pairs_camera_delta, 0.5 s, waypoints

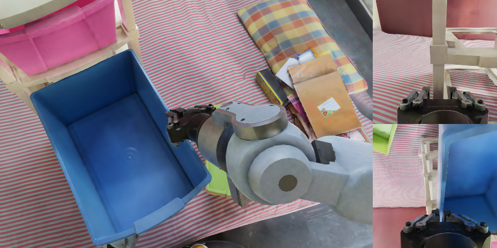R -32 -21 615, -43 -21 88, -86 40 -32, 8. L -337 154 1144, -49 -59 64, 85 -48 22, 33. Camera 1241, 0 -40 -91

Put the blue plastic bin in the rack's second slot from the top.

R: position x=-7 y=-14 z=+3 rotation rx=+0.0 ry=+0.0 rz=+0.1 grip=-8 | L: position x=+0 y=+0 z=+0 rotation rx=+0.0 ry=+0.0 rz=+0.0 grip=+1
